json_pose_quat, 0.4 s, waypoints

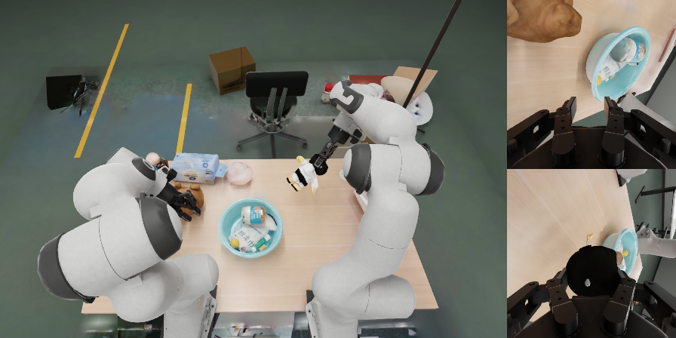R 504 -212 189, -57 47 -68, -56 39 74, 61. L 261 261 181, -23 -64 -73, 26 -76 59, 40. Camera -163 33 1147, 55 2 -84, 5 -100 1
{"right": {"position": [0.504, -0.212, 0.189], "rotation": [0.162, 0.413, -0.817, -0.369], "gripper": 0.061}, "left": {"position": [0.261, 0.261, 0.181], "rotation": [0.333, 0.926, 0.086, -0.155], "gripper": 0.040}}

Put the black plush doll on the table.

{"right": {"position": [0.527, -0.256, 0.161], "rotation": [0.171, 0.293, -0.842, -0.418], "gripper": 0.021}, "left": {"position": [0.250, 0.239, 0.162], "rotation": [0.349, 0.914, 0.099, -0.180]}}
